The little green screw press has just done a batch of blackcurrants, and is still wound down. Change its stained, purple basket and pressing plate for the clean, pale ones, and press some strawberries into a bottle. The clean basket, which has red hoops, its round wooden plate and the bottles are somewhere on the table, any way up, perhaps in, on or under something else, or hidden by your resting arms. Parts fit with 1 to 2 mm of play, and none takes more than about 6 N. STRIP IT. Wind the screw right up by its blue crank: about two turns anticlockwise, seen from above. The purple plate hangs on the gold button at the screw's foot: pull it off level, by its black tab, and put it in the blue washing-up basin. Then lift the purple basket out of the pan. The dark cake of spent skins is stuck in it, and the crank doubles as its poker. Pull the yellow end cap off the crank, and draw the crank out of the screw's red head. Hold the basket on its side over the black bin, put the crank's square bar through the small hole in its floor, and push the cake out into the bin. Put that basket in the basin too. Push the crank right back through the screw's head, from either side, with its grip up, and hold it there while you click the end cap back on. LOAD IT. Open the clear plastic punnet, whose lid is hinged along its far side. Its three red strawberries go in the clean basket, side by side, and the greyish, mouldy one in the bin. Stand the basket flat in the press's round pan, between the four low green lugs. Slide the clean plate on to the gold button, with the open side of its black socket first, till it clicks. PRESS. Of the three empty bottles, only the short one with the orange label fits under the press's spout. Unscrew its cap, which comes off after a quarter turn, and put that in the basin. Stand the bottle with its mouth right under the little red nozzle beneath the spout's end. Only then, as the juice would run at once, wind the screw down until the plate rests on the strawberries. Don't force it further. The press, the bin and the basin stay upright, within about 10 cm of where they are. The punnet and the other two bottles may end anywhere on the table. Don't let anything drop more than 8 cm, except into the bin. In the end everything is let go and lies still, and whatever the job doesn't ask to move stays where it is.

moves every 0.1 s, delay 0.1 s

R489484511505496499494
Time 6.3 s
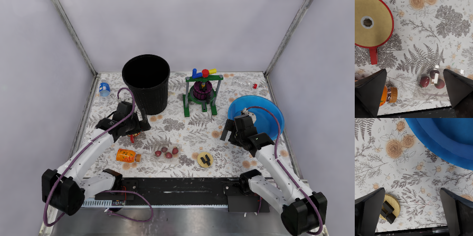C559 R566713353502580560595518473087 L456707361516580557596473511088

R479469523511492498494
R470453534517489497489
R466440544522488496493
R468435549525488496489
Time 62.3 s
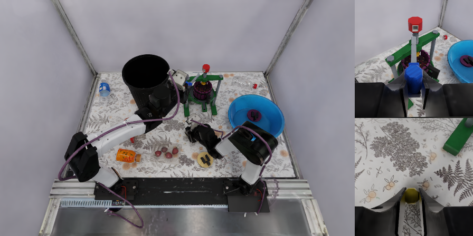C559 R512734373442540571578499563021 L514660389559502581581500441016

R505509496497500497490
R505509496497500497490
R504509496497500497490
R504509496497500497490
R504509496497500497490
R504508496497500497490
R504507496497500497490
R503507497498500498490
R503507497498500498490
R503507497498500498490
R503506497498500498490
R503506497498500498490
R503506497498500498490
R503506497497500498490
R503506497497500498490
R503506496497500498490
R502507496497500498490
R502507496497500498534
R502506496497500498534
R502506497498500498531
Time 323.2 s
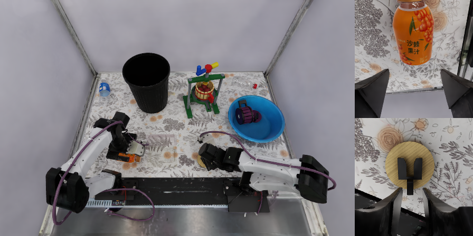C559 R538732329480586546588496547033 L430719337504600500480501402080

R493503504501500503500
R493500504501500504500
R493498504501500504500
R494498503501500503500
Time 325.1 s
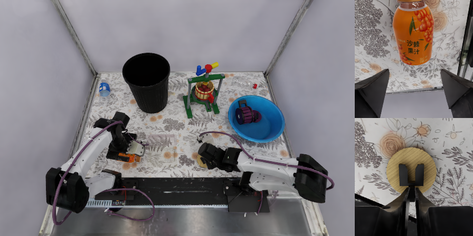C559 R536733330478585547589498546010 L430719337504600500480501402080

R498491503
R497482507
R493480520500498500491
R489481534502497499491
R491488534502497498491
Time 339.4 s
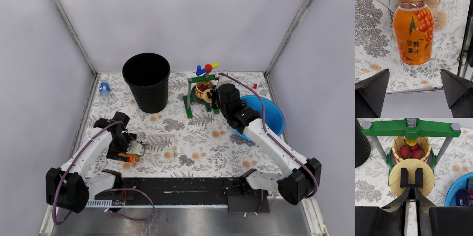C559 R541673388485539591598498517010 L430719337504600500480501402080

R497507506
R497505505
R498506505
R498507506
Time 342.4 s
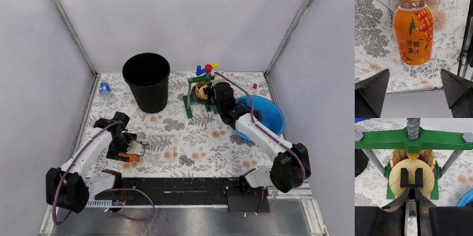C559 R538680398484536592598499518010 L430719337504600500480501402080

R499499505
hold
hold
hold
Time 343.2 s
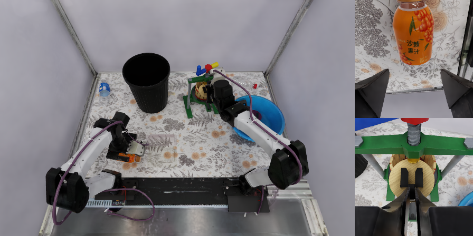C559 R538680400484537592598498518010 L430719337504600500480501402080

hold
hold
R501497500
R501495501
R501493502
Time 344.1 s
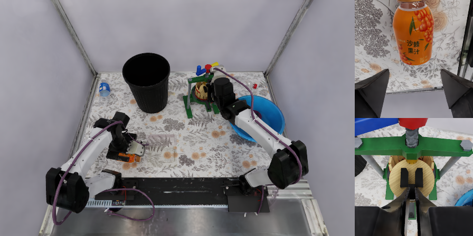C559 R539678400485539591598497518010 L430719337504600500480501402080

R498495508
R497495510
R497494510503500502491
R497494510503500502491
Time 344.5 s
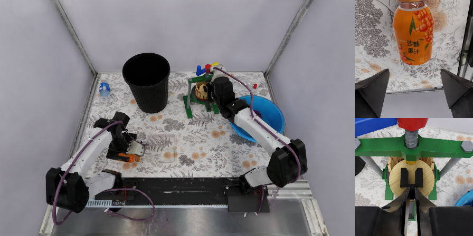C559 R539679401485540590598497518010 L430719337504600500480501402080

R496493510503500502491
R496492511503500502491
R496492511503500502491
R497492509504500502491
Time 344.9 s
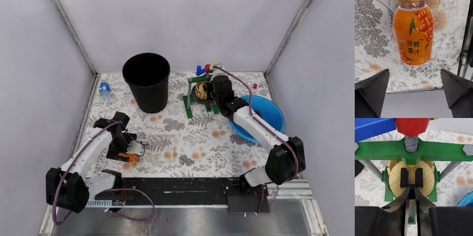C559 R538679403485540590598497518010 L430719337504600500480501402080

R497492507504500502491
R497492505504500502491
R497492505504500502491
R497492505504500502491
R497492505504500502491
R497492505504500502491
R498492505503500502491
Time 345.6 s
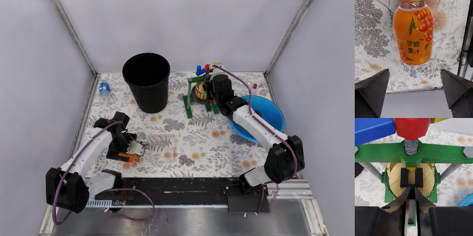C559 R538679404485540590598497518010 L430719337504600500480501402080

R498493504503500502491
R499493504503500501491
R499493504503500501491
R499493504503500501491
R499493504503500501491
R499493504503501501491
R499493503503501501491
R499493503503500501491
R499493503503500501491
R499494503503500501491
R499494503
R499494503
R499493503
R499492502
R499491502
R499489501
R499489501
R499490501
R499489501
R499490501
R499489501
R499490501
R499490501
R499490501
R499489501
R499489501
R499490501
R499490501
R499490501
R500490499
R500490497
R501490494
R501491492
R501491492
R501491492
R501491492
R501491492
R502493493
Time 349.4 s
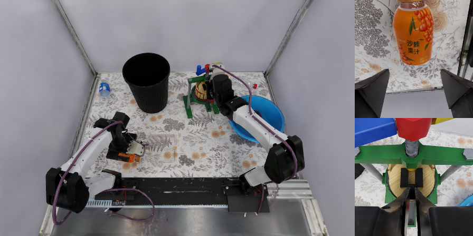C559 R538678404484538591598498518010 L430719337504600500480501402080

R503497493
R503497494
R503497495
R502497497
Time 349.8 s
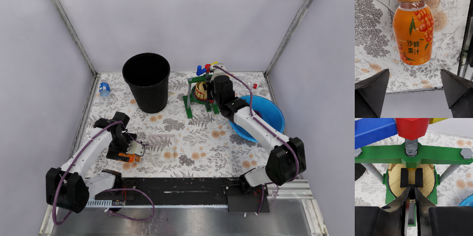C559 R538678403484537591598498518010 L430719337504600500480501402080

R502497497
R502497498
R501497499
R501498500
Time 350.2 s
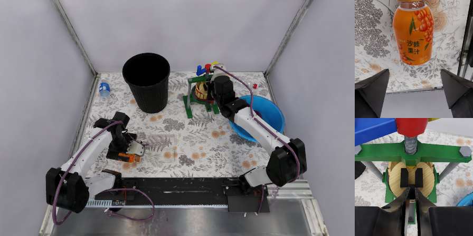C559 R539677402485538591598497518010 L430719337504600500480501402080

R500498501
R500498501
R500498501
R500498501
R500498501
R500498501
R500498501
R500498501
R499498502
R498497503
R498497503
R498497503
R498497503
R498497503
R498497505
R497497507
R497497509
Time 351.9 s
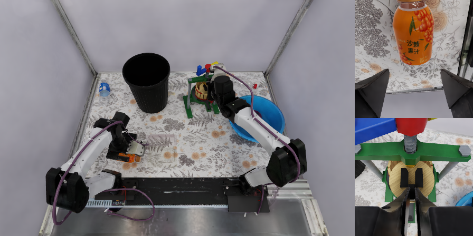C559 R539677402485539591598497518010 L430719337504600500480501402080

R497497511
R496498512
R495498514
R494498513
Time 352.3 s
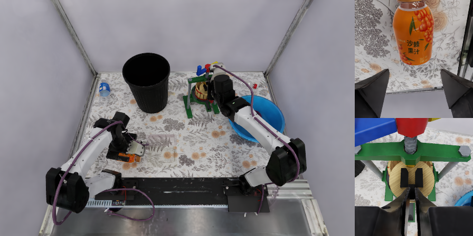C559 R539677402485540591598497518010 L430719337504600500480501402080

R494498512
R494498511502500502491
R494498510502499502491
R495498509502499502491
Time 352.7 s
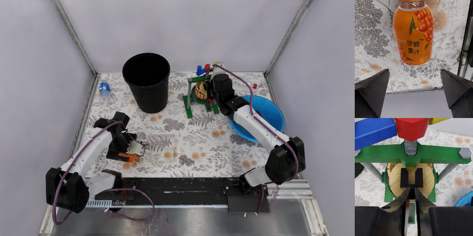C559 R538677404486540591598496517010 L430719337504600500480501402080

R496498506502499502491
R497498504
R497498503
R498498502
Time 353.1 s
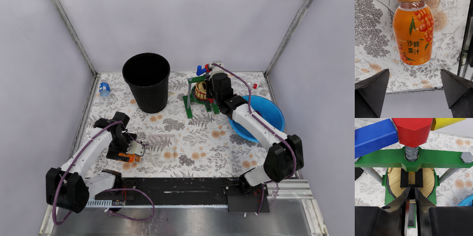C559 R538677405486539591599497517010 L430719337504600500480501402080

R498498501
R498498501
R498498501
R498498501
R498498501
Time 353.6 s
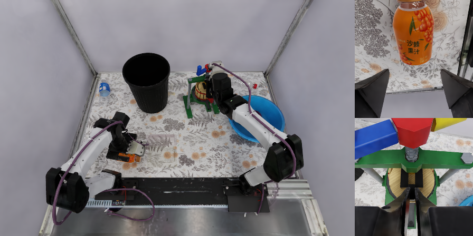C559 R538677405485539591598497517010 L430719337504600500480501402080

R498497501
R498497501
R498498501
R498498501
R498497505
R497498509
R496498511
R497498512
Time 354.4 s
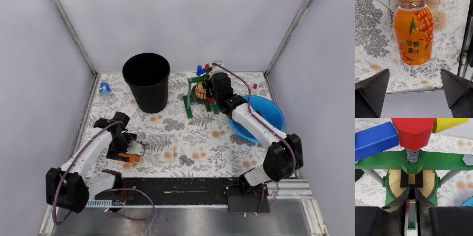C559 R537678407485539591598497518010 L430719337504600500480501402080

R498498510
R497498510
R497498511
R497498510
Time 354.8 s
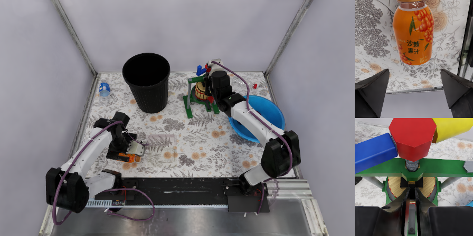C559 R537678409485538591599498517010 L430719337504600500480501402080

R498498507
R499498504
R499498504
R499498504
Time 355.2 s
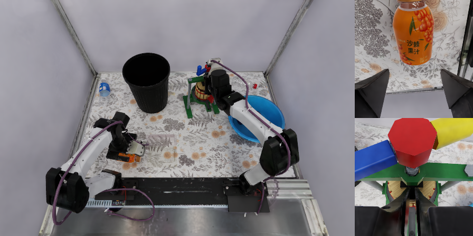C559 R537678410485539591599498517010 L430719337504600500480501402080

R499498504
R499498504
R499498504
R499498504
R498498504
R499498504
R499498504
R499498504
R499498504
R499499502 L503510499500498501500
R499500501 L506520498500496503500
R499500501501500500521 L508529497500495503500
R499500501501500500521 L508533497500494504500
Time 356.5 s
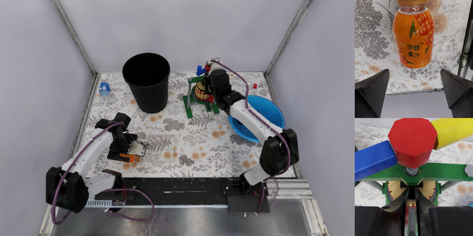C559 R537677410485538591599498517010 L431723336503600499480499402080

R499500501501500500519 L505529502502494503500
R505505500 L503525505503495502500
R508504492499502498500 L502522506503496501500
R510503483499502498500 L501522505503497501500
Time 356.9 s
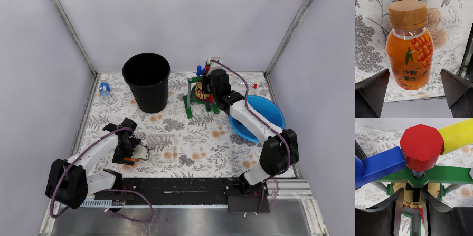C559 R535676410482537591598500519029 L433731335501600499483499401080

R512502473499502498500 L501521503502498501500
R513501466499502498500 L501520503
R514516463494502495500 L501516503
R515541463486503491500 L501511503
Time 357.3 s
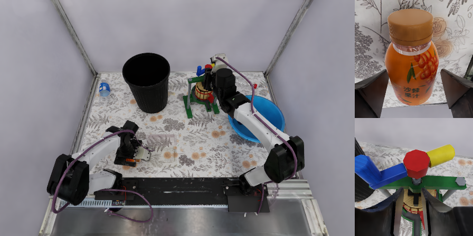C559 R536660406480519596598505519029 L433736335501600499484499401080

R513560467480502488500 L500507502
R512569473478503487500 L499505501
R512569477478503487500 L498504499
R513567476478503487500 L498504498
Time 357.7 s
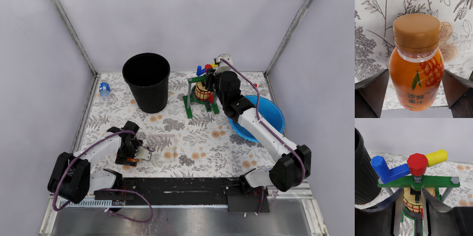C559 R536658403480517597598505519029 L434737336502600501484501401080

R513566474478502487500 L498504497
R514565472478502488500 L498504498
R515564470478502488500 L499502499
R514566473477502487500
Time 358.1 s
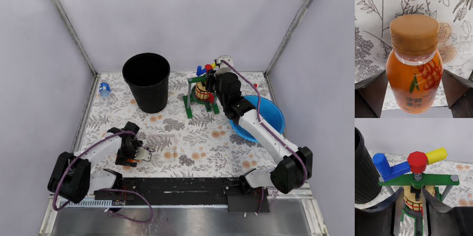C559 R537657401480516597598506519029 L433738336501600500485500401080

R513569476477502486500
R512572479476502486500
R512573480476502486500
R512572480476502486500
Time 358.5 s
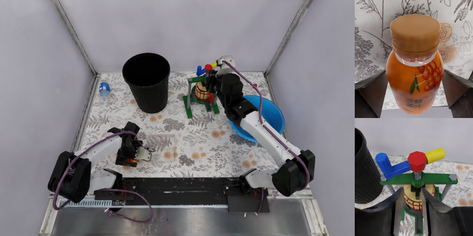C559 R537656400480515597598506519029 L433738336500600500485500401080

R512572481476502486500
R512568478477502487500
R511555477480502488500
R510541480484501491500
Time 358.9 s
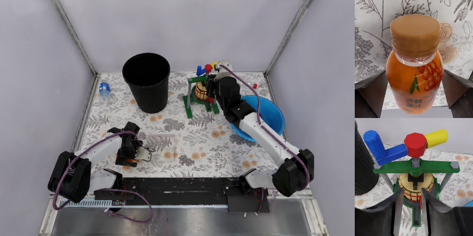C559 R538667398482526595598502518029 L433738336500600500485500401080

R509529484487501493500
R510527487488501493500
R509529488488501493500
R509530488488501493500
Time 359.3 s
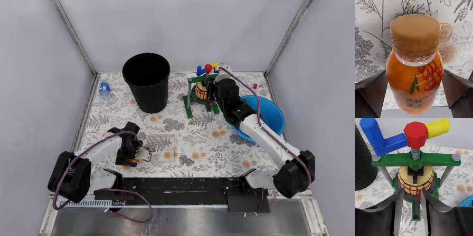C559 R538666396482526595598502518029 L433738336500600500485500401080

R509530488488501493500
R508529489488501493500
R507524490490501494500
R506519492492500495500
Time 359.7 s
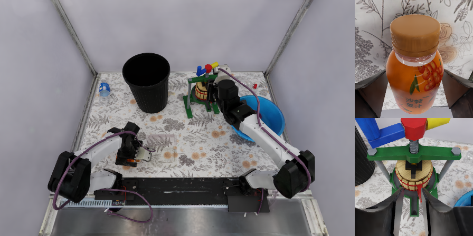C559 R539670395484531594599500517029 L433738336500600500485500401080

R504514494494500496500
R503510495495500497500
R501505497497500499500
hold
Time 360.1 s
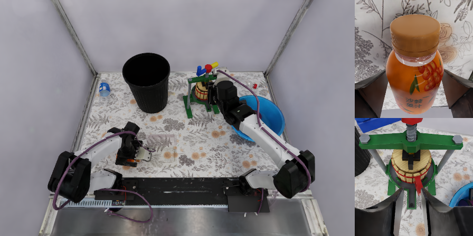C559 R540674393485538591599498517029 L433738336500600500485500401080

R499498501
R499496501
R499496502
R499496502
R499496502
R498496501
R499496501
R499496502
R499496502
R499496501 L500500500500500500460
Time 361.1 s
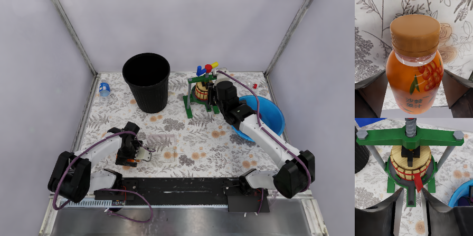C559 R540675393485538591599498517029 L433738336500600500485500401080

R498496501 L500500500500500500460
R499496502 L500500500500500500460
R499496502 L500500500500500500460
R499497502 L500500500500500500460
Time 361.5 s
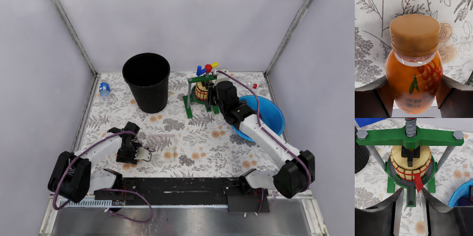C559 R540674393485538591599498517029 L433738336500600500485500401053

R499497501 L500500500500500500460
hold
hold
hold
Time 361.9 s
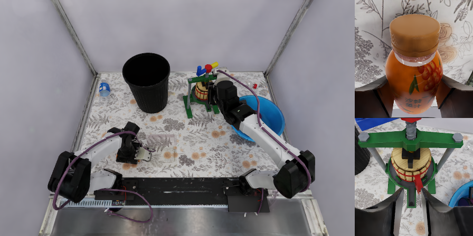C559 R540674393485537592599498517029 L433738336500600500485500401053

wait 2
R504502493495501505500 L498490500
R508502486489502511500 L497481500
R511503480485503514505 L496466500
R513504475483503516505 L495454503502500499490
R511507475483502513500 L494456501
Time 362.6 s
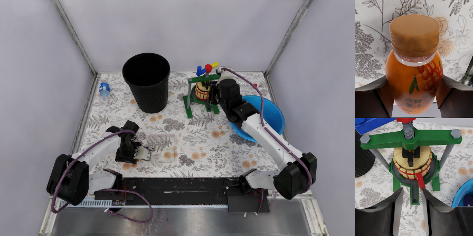C559 R542671391484541590599511513033 L433731337501600502485502401053

R509512474482501513500 L501458498502498497490
R509514475481501512500 L509461495503497496490
R509515475481501512500 L517460496505496494490
R509513474482501513505 L526460498509494491490
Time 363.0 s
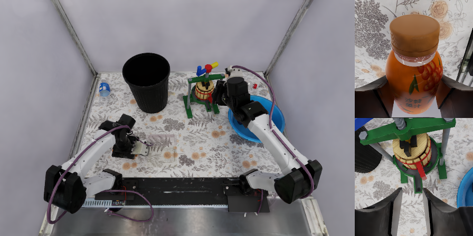C559 R545672387480549585597525508033 L434718338503600507485507401053

R507511473482501513505 L531462498510492488490
R507511473482501514500 L534464498510490487490
R506510473482501514500 L536464500511489486490
R506510473482501514500 L538464503512488485490
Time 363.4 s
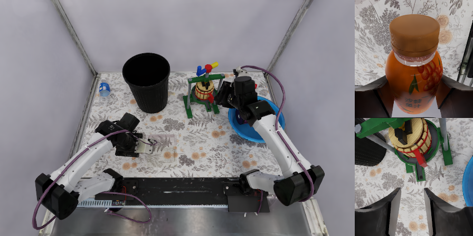C559 R548672383476556579593538501038 L444708337513598518488519403053

R505510473482500514500 L538465505512487485490
R504509473482500514500 L538466509514487485490
R504510472482500514500 L540465513515486484490
R503510472482500514500 L542466516516487484490
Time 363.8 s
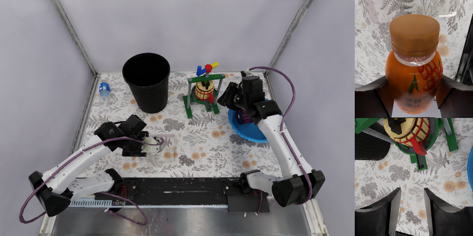C559 R551673379471562573587549493038 L454700335522594527495528404053

R502510472482500514507 L545467519517487482490
R501508472482500515507 L549469522518488481490
R500508472482500515505 L550471523517488481490
R500507472482500515500 L553472525518489480490
